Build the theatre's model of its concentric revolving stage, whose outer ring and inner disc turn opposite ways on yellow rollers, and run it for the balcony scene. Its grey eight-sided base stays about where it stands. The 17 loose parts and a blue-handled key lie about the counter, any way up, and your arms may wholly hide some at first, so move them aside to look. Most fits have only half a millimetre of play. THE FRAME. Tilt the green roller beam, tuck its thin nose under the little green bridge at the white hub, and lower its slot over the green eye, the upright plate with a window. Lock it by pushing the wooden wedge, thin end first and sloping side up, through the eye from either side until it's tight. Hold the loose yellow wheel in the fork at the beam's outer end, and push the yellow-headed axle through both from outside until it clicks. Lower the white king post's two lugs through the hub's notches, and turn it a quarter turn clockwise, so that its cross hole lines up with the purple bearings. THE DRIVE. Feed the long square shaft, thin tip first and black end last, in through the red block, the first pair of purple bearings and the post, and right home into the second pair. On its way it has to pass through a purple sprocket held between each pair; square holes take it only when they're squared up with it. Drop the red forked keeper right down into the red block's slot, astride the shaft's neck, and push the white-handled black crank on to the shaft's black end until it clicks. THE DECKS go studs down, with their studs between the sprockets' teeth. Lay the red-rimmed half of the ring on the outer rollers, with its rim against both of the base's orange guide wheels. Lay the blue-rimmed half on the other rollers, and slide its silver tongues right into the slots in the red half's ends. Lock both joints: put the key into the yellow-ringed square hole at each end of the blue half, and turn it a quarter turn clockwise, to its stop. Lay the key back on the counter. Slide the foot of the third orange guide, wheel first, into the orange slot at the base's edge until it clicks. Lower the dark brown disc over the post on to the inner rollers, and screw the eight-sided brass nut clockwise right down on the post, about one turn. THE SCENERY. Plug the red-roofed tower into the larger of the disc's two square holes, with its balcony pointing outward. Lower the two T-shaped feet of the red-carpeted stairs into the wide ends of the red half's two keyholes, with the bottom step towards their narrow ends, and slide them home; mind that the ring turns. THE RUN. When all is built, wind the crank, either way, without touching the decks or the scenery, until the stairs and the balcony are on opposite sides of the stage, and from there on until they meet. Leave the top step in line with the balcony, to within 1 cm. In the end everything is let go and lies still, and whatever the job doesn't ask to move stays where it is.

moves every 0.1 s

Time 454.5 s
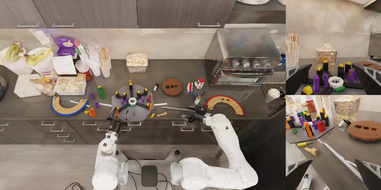C559 R574789387431546556568514572078e627747272 L466773385530489595595495469079e439787244

R500479500 L495488501496500501500
R500458500 L489476503492499502500
R500453501 L484473504491499504500
R500461501500501499500 L482484504489499504500
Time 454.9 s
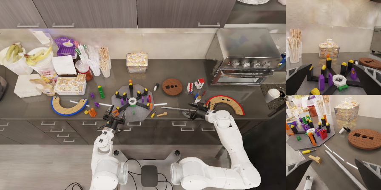C559 R574775387431546556568515572078e628744272 L461767387529504595595494471079e435788248

R500471500 L484490504491499504500
R502470502498504497500 L485491504491499504500
R504467503495507495500 L482491504489499504500
R502465503497506495500 L483489504491499503500
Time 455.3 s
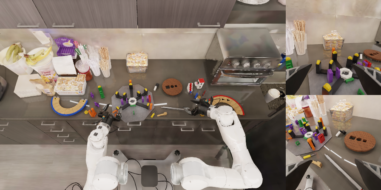C559 R575762388438553558574516565078e629740273 L454765388527522594596495473079e428788257

R503473504496508494500 L479489506489498504500
R505479505494511493500 L473489507485498505500e445475536
R506484505494512492500 L469485508485498505500e415443527
R506491505494512491500 L466491508481498507500e408416522
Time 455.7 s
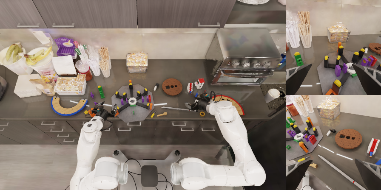C559 R578755390454563562586513550078e630733276 L446761390525540588597494476079e411778269

R506497504493512491500e502466507 L463490508479498508500e421406524
R507499504493512492500 L461488508479497508500e438403525
R503500502496507495500 L471490507486497506500e464430515
R503500502497506495500 L478491506490498505500e480445511
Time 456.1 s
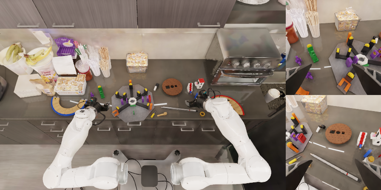C559 R581754392470572563593509535078e630721279 L435758393519561577598497479079e390748276

R504501502497508495500 L483496504489499504500
R503501502497508494500 L481494505490498504500
R501502501498504497500e497480503 L490498502494499502500
R501501500498503497500 L491498502496499501500
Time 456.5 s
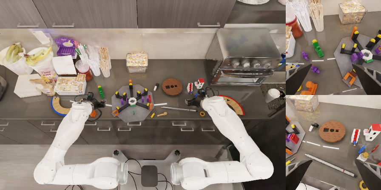C559 R582754393479575562596505526078e629713280 L429756394515570570598499480079e387732280

R503501501498504497500 L492499501494499501500
R502500501498504497500 L491497502495499502500e499472505
R502501500498504498500 L492498502495499502500
R502501501499503498500 L494499502495500501500
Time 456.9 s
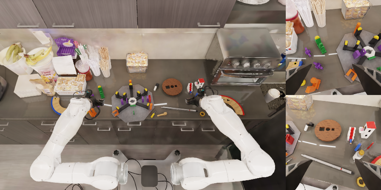C559 R583754393486577562598502520078e627707282 L426755395513575564598499481079e387722282

R502502501499503498500e492475501 L493498502496500501500
R501502500498503498500e490471501 L493499501496499501500
R503501499498502497500 L495499501497499501500
R502500500 L498499500
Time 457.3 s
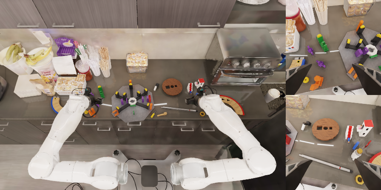C559 R583754393489579561599500517078e625700282 L424754395511578561598500482079e387717283

L499501500
hold
hold
hold
hold
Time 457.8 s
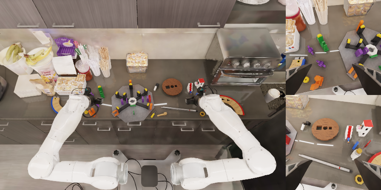C559 R583754393489579561599500517078e625700282 L424754395511579561598500482079e388715284

L499510511501496501468
L497520522502491501468
L496527523502490501481
L495526524502490501500
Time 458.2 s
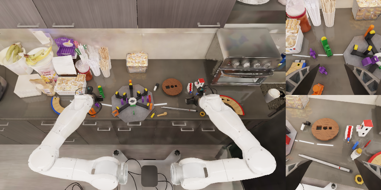C559 R583754393489579561599500517078e625700282 L423762405503576565600501494048e390708289

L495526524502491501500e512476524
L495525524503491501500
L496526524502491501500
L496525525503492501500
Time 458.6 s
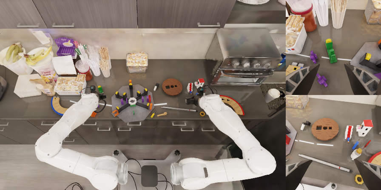C559 R583754393489579561599500517078e625699282 L421772415493573568600502508048e396701300

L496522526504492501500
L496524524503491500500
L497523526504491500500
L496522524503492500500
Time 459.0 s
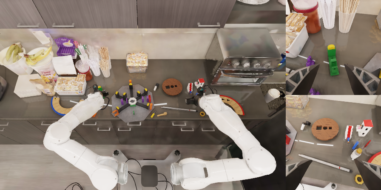C559 R583754393489579561599500517078e625699282 L420782426484569571598501520048e402701313

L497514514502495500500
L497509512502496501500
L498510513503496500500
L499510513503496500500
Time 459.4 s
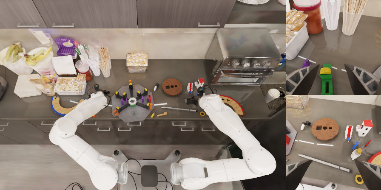C559 R583754393489579561599500517078e625699282 L419787431479566572596501527048e406703320

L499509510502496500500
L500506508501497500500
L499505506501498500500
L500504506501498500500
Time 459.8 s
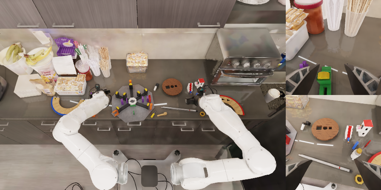C559 R583754393489579561599500517078e625699282 L418790434476565572595501530048e409705323

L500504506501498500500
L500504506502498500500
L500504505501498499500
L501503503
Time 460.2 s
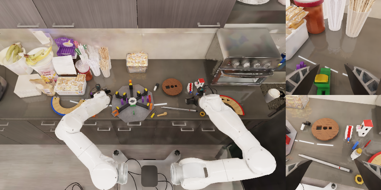C559 R583754393489579561599500517078e625699282 L418792436475564573594500533048e410706326

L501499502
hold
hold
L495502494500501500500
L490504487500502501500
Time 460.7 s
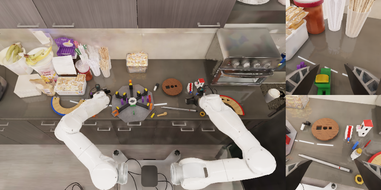C559 R583754393489579561599500517078e625699282 L417792435475564573595500532048e409707325

L489509486
L495511490500501500500
L498508495
L499510496
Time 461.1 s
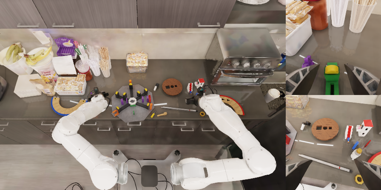C559 R583754393489579561599500517078e625699282 L414795432476563573595501531048e407708323

L501509497
L501509497
L501507498
L500508499
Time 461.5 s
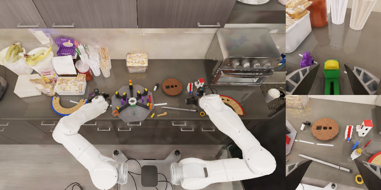C559 R583754393489579561599500517078e625699282 L415798431476564573595501531048e407709323

L499508500
L499508501
L499505501
hold
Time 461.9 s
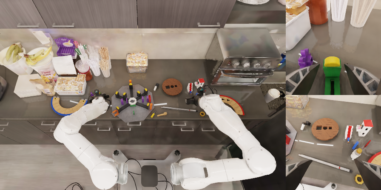C559 R583754393489579561599500517078e625700282 L414801431476564573595501531048e407710324

hold
hold
hold
R491504500501493501500 L500500501500500500460
R482508500502486502500 L500500501500500500460
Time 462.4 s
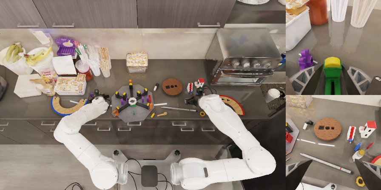C559 R581756394485578561597500524078e625701282 L414801431475564573595501531031e408710324

R479510500503484503500 L501500500500500500468
R479509500503484504500e501504501 L501500500500500500473
R478510500503484504500e499498502 L501485500500500500473
R480511499503484502500 L501470499500500500473
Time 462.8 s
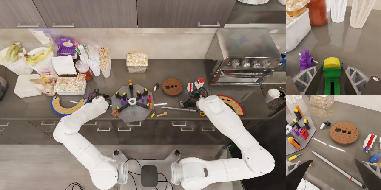C559 R571759394466574558588503547078e626704283 L415797431476564573595501531028e407708323

R487508499502491501500 L499475501
R489506500502492501500 L499478499
R483506500504488502500 L499471498
R486507500503490502500 L500469501
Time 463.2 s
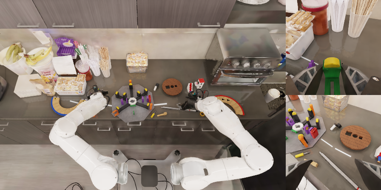C559 R566762394457571556581503559078e626704285 L415787431475564573595501531028e405704319

R487506499503491502500 L501470499
R485506500504490502500 L502466498499501499490
R486506500504490502500 L503465500
R486507500505489503500 L511470497498500499490
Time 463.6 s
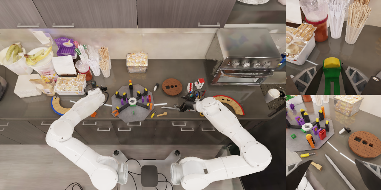C559 R559765393445565552570502571078e625704288 L416774430477565572595501530028e404699315

R484507500506487503500 L519473492495501499490
R488507499503491502500 L517478495496502499490
R495503500501497501500 L521488493495502499490
L528495488493502499490
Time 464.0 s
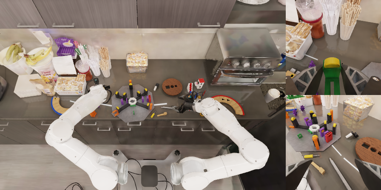C559 R555767393438562549563501578078e625704291 L425767426479572566596502528028e406695314

L535493488493503499490
L520496493496501499490
L520497493496501499490
L526498489494502499490
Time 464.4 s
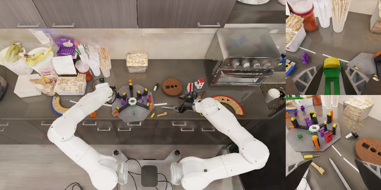C559 R555767393438562549563500578078e625704291 L435767422482578560597502526028e410692316

L532495489494503499490
L531497488494502499490
L533498488494502499490e507500508
L533499488494503499490e506503509
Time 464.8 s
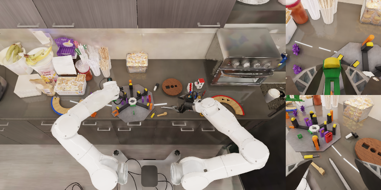C559 R555767393438562549562500578078e625704291 L447765417485582554597503523028e413690319

L532502487494503498490
L532501487494502498490
L532501487494502499490
L532501488493503499490e509507513
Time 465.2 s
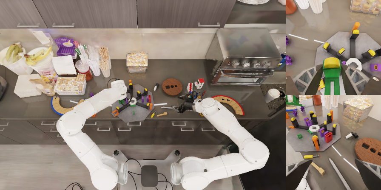C559 R555767393438562549562500578078e625704291 L463766411489588546598503518028e419689323

L532502487493503498490e507512514
L532503488493502497490
L531508488493502498490
L529513489493503498490
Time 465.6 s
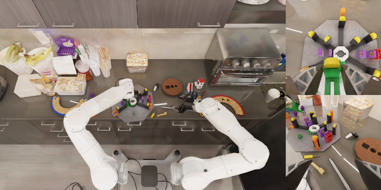C559 R555767393438562549562500578078e625704291 L476769405493593536599502514028e422694329

L525515490493502498490
L516521494495501499490
L509529497497501499490
L504527498
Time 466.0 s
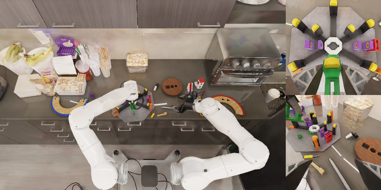C559 R555767393438562549562500578078e625704291 L483779403496595531599501512028e424703335

L502522499
L501519499
L499517499
L500513499
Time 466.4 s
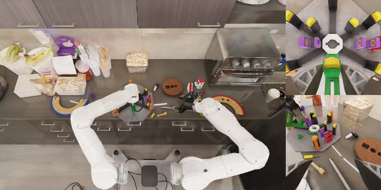C559 R555767393438562549562500578078e625704291 L483786403496595530599501512028e424706336

L500511500
L499510500
L499508500
L499507500
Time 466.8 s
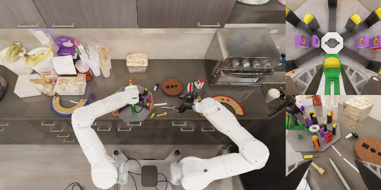C559 R555767393438562549562500578078e625704291 L483789403496595530599501512028e425707336

L499507500499500500490
L499508500
L499505500
L499502500
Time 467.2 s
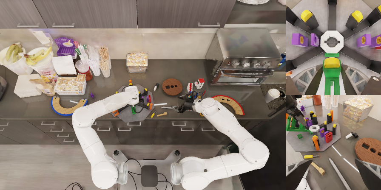C559 R555767393438562549562500578078e625704291 L483791402496595529599500512028e425708337

hold
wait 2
L499504500
L499506500501501500490
L500507499
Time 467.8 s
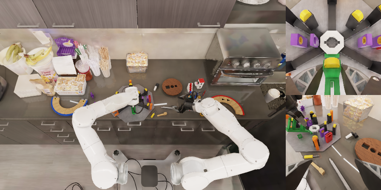C559 R555767393438562549562500578078e625704291 L483793403496595530599500511028e425708337

L500507499
L499507499
L499507499500501500490
L500505501
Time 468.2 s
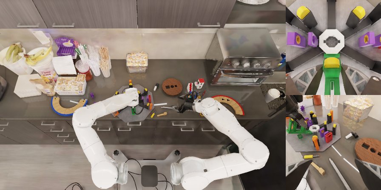C559 R555767393438562549562500578078e625704291 L483795403497595531599500510028e425709337

L499505502
L499504502502500500490
L500503501504500500490
L500502499504500501490
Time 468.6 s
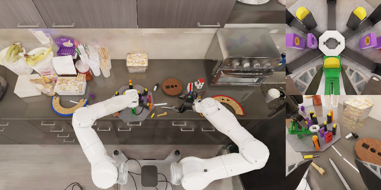C559 R555767393438562549562500578078e625704291 L483797404497594534599500510028e424710337

L500501498504500501490
L500501497504501500490
L500501498504501500490
L500500498504500501490e500492498
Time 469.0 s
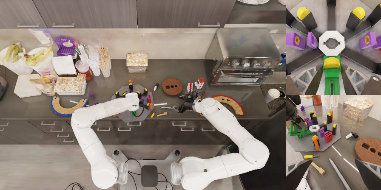C559 R555767393438562549562500578078e625704291 L483797403496591540599500510028e423710336

L500500498504500501490e501491498
L500500498505501501490
L500501498505500500490
L500501497506500500490
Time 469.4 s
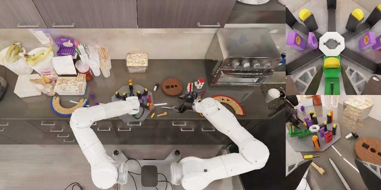C559 R555767393438562549562500578078e625704291 L483797403495588547599500510028e423708336

L500501497508500501490
L500502496508501501490e503492499
L500502496507501501490e505490500
L500502497507500502490
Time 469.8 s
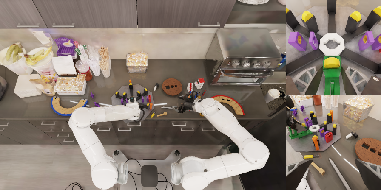C559 R555767393438562549562500578078e625704291 L483798402494582557599500510028e423706335

L501502497508500502490
L500502497508501501490
L500502497508501501490
L500500500500500500490
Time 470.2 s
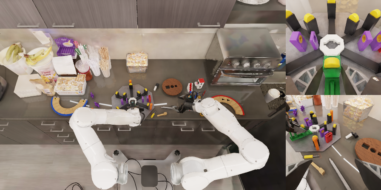C559 R555767393438562549562500578078e625704291 L483798401493575565600501510028e424707336

L500500500500500500490
hold
hold
hold
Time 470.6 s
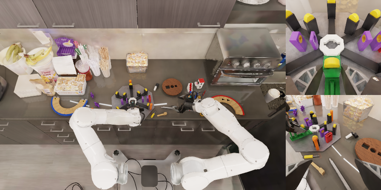C559 R555767393438562549562500578078e625704291 L483798401493575566600500510028e424707336

hold
L500501499503500501490
L500502498507500501490
L500502498507500501490
L500503498507500501490
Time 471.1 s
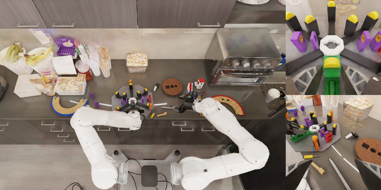C559 R555767393438562549562500578078e625704291 L483799400492569572599500510028e426707337

L500503498506500501490e513495505
L500500500500500500490
L500500500500500500490
hold
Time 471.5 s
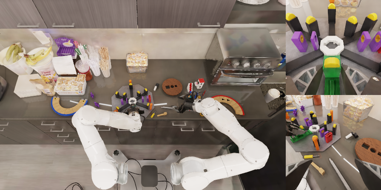C559 R555767393438562549562500578078e625704291 L483799400492566574599500511028e428706338

hold
hold
hold
L500500500500500500514
L500500500500500500511
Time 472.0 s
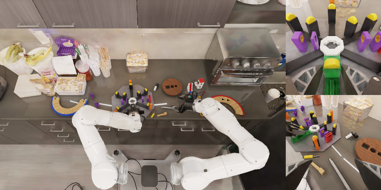C559 R555767393438562549562500578078e625704291 L483799400492566575599500511033e428706338

L500500500500500500509
hold
hold
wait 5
R498505499500496493460 L501487492500500500540
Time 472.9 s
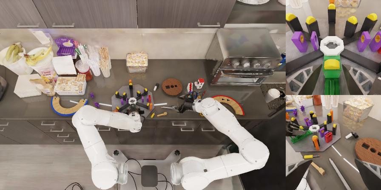C559 R555767393439563548562499579071e624703291 L483798400492566575599501511045e428705337

R496510498500493487460 L502474484500500500540
R496506499500495491469 L503480489500500500526
R496507499499495491488 L498483495500502500507
R496512499499492487500 L493477496499503500500
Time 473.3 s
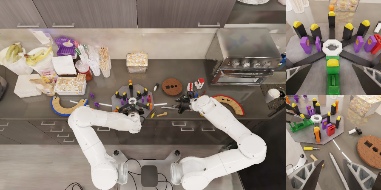C559 R554771392445572543554491584033e621697296 L483790396493566575600501509077e424700333

R495511499499492487500 L484480506499507499500
R496509499499493489500 L477488516499510499500
R497508499499494490500 L470493519498509500500
R497509500499494490500 L471491519499509500500
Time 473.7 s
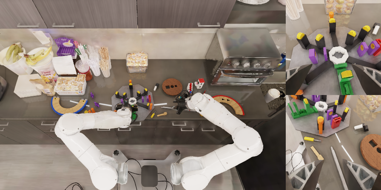C559 R552775392453580537543484589033e615691302 L474785402504568573600501493077e411698322

R496510499498493490500 L468491519500510500500
R496509499498493490500 L469492517500509500500
R496509500499493490500 L467491515500509499500
R495510499498493491500 L467490513500510499500
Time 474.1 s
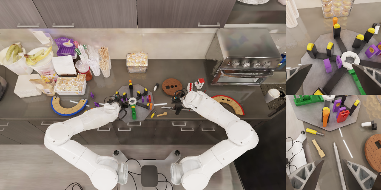C559 R550779391461587530531482593033e608687308 L462781408517569571597500477077e401701311

R495510499498493491500 L465491512500509500500
R496509500498493491500 L466490509500510500500
R496509499497492491500 L463490507500510499500
R496509499498492491500 L464490506501509499500
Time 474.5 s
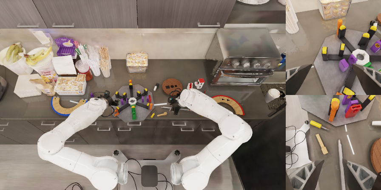C559 R549783391470593523519482597033e601684314 L449778411529569566592500461077e394705301

R495509500498492491500 L464491503501509500500
R495510499497492492500 L464491499501509499500
R495509500497492492500 L463491498501509499500e491514484
R496509500497492492500 L464491495502510499500
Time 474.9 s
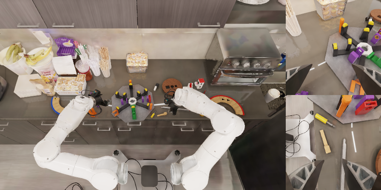C559 R547787390479596516505485599033e593683320 L435775409540568562584499446077e391709294

R495508500497492492500 L465489493502510499500
R496508499497493492500 L466491492502509499500
R495508500496492492500 L467491489503509499500
R496508500496491493500 L467492486502510498500
